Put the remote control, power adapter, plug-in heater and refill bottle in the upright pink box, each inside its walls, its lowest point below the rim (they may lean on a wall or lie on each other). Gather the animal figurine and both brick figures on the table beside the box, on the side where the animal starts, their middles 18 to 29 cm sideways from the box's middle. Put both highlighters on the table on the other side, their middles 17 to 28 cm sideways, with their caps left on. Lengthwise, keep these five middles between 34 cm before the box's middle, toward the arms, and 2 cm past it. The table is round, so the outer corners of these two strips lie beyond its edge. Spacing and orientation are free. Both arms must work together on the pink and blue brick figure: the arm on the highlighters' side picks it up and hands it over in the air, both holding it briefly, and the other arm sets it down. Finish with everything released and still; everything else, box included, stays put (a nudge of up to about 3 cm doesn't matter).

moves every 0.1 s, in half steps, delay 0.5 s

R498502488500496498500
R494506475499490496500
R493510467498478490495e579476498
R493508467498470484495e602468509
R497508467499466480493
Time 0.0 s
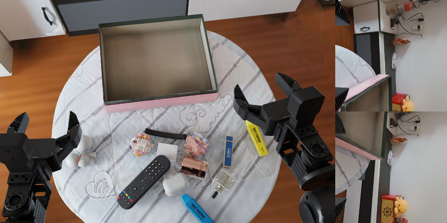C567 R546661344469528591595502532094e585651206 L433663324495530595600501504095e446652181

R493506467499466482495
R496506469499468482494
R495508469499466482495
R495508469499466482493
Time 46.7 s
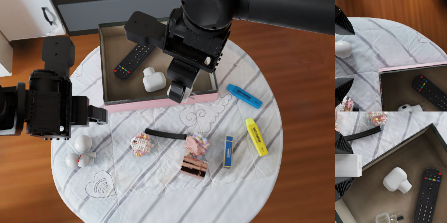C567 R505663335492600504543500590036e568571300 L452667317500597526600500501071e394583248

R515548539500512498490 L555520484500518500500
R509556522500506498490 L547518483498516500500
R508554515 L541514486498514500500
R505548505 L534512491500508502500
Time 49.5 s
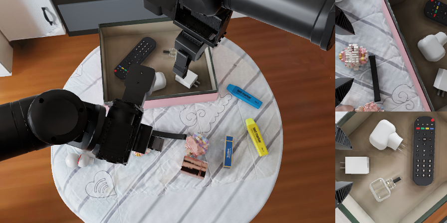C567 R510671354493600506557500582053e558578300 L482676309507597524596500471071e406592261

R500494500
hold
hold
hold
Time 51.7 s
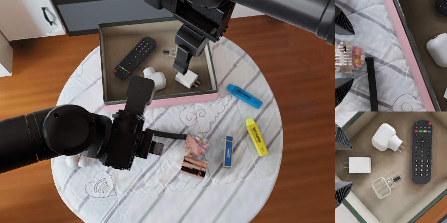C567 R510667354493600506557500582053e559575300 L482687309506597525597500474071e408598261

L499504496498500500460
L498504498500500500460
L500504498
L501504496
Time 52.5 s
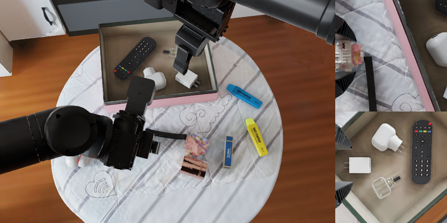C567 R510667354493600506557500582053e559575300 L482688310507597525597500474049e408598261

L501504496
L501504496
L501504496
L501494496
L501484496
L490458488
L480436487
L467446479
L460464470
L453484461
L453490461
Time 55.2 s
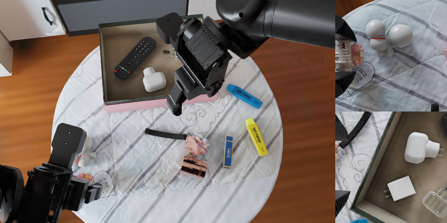C567 R513672327499600498586502551079e577579300 L451686284507597525597500474049e385593226

R500510462496514499500 L502490502
R499506467498510500500 L504482503
R502504476 L501458504
R502504484e511520496 L501446504
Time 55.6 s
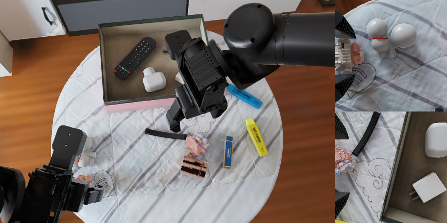C567 R514674317502600495594500535081e584580299 L450688284506597524597500474061e385594227

R503504490e509522495 L501446508
R499502492 L501466506
L501472506
L502472502
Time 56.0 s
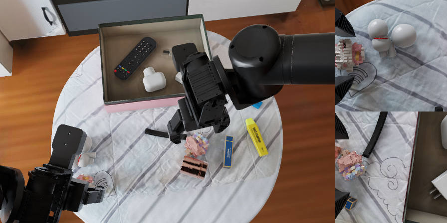C567 R515676310502600492596500527081e589584298 L450686283506597523597500475066e385593226

L501472506e499500494
L501476504e499502494
L504482503
L502482502
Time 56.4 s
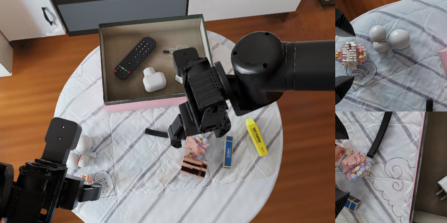C567 R515676308502600492596500527081e590586297 L450678283506597524597500475066e384590225

Re502512498 L502482502
Re502514498 L501480504
L502486502
L499492504
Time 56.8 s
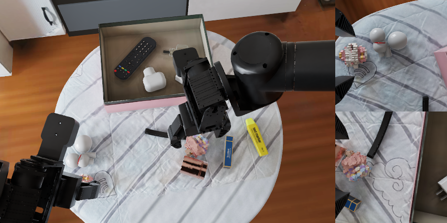C567 R515676308502600492596500527081e590587297 L450674284506597524597500475066e383590224

L500494502
L502494502
L502496502
L502496502
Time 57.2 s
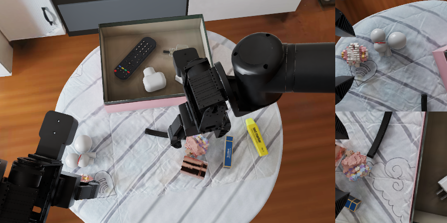C567 R515677308502600492596500527081e591588297 L451671283506597524597500475066e383589224

L502496502
L502496502
L502496502
L502496502
L502496502
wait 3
R500510500504502501500
R500520498510504501500
R499530492518504505500
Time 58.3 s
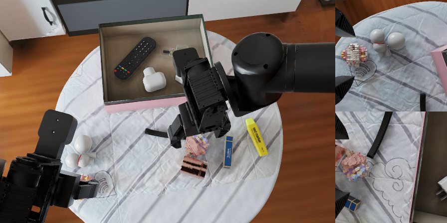C567 R515677308502600492596500527081e591588297 L451670284506597524597500474066e383589224

R501534490519504505500
R502524486510502503500
R499520490506500503500
R500522498506502501500
R501520492
R501516494
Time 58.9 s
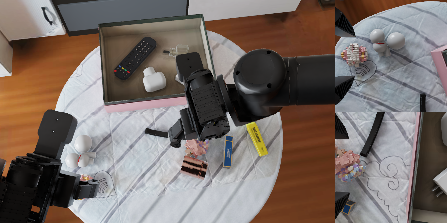C567 R515681309500600503597499523081e593590296 L451670284506597524597500474066e383589224

R499516496
R500518498
R498512498
R500510498
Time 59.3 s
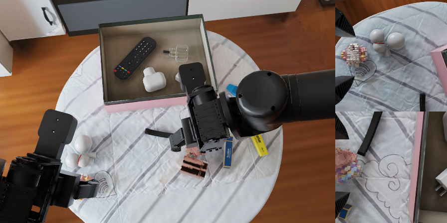C567 R515685308499600508598500522081e595593295 L451670284506597524597500474066e383589224

R500512498
R500510498500500500460
R498506498500500500460
R498502498500500500460
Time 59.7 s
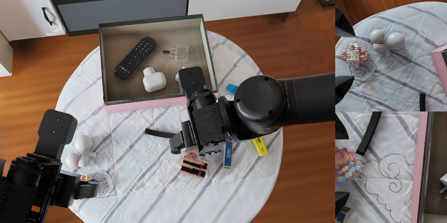C567 R515688308499600508598500522081e594594295 L451670284506597524597500474066e383589224

R500502498500500500460
R501502496500500500460
R501502496500500500460
R501502496
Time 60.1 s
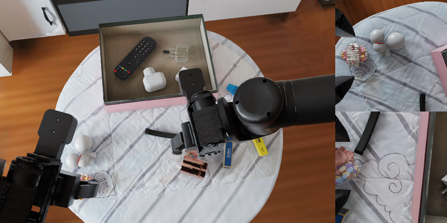C567 R515689308499600508598500522067e594595295 L451670284506597524597500474066e383589224

hold
hold
hold
hold
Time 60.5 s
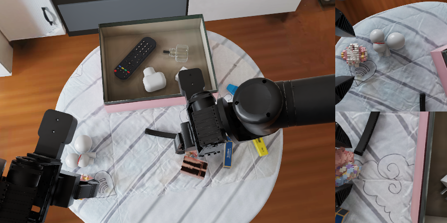C567 R515689308498600509598500522058e594595295 L451670284506597524597500474066e383589224

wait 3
R504494503
R505488509
R502458510
R499430510
R492428511
R487432506498498516490
R481430503490500527490
R479436507487502532490 L503488505505504495500
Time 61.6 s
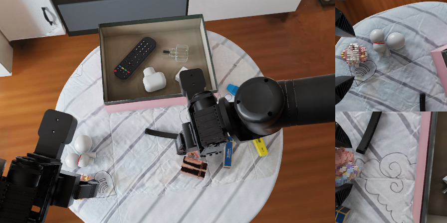C567 R516688307499600507598499522058e595594295 L451670284506597524597500474066e383589224

R474446508487500536490e544504476 L507476509510506489500
R473454506487502534490e538514477 L506468513519510483500
R469458504487504534490 L508466511524514475500
R464460501487502536490 L507466509524514473507
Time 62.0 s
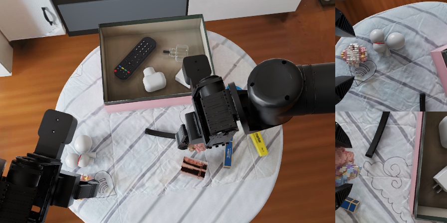C567 R515675307493600504597506523058e599589294 L451670284506597524597500474066e383589223

R465464505485502534490 L507468507524512475507
R463466503485502534490 L509470507524512473509
R461466502485502534490 L509470505522514473506
R463466503485500534490 L507472505522514475506
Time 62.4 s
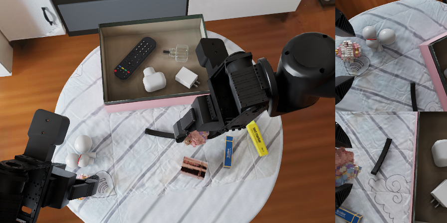C567 R510665306468595493592532520058e607589289 L453665286519592533594493468066e382587216

R463466503487502534490e501532494 L507470507522514473500
R461466502487502534490e497536493 L507472505522512473506
R462466500485502536490 L503474507522512473500
R461466502485502534490 L505476505522512473506
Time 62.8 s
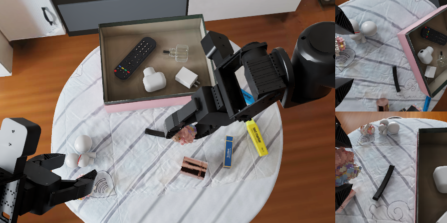C567 R502659305445582483581557514058e610591287 L455658289540579546588482455073e381584200

R464468501485500534490 L503478507522512475500
R462468500485500534490 L507480507520514473500
R463470503485502534490 L509480509520512473500
R464468501485502534490 L513482510522512475500
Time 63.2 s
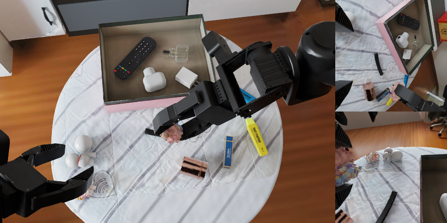C567 R494652304427563474564577507058e610597286 L458650291560560553577475442079e382583189

R464468501485502534490 L517484511522514475500
R465468503485502532490 L518488513522514475500
R467470503487502530490 L520492513522514473500
R471474504491502523490e472536496 L527496512522514473500
